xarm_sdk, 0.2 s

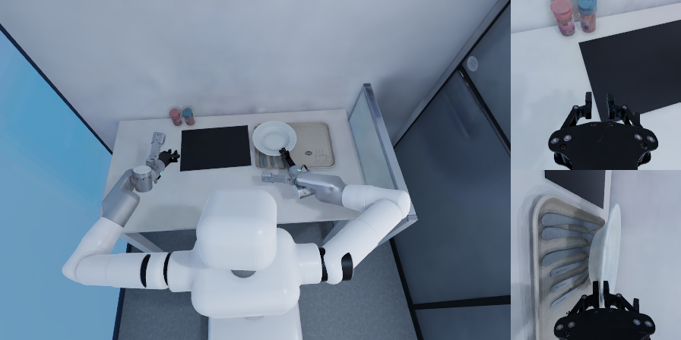R 547 -161 77, 89 28 -37, 35 10 93, 6. L 533 323 130, 80 -17 -58, -20 -98 0, 20. Camera -121 -30 1165, 47 -1 -88, -3 -100 -1
right.set_servo_cartesian([546.7, -161.1, 77.1, 111.5, -0.5, 107.4])
right.set_gripper_position(73)
left.set_servo_cartesian([532.7, 323.0, 130.1, -179.9, -54.7, -11.9])
left.set_gripper_position(246)

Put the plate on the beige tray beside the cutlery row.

right.set_servo_cartesian([550.1, -217.7, 86.5, 110.1, -0.2, 104.9])
right.set_gripper_position(0)
left.set_servo_cartesian([532.6, 322.9, 129.8, -179.7, -54.7, -11.9])
left.set_gripper_position(248)
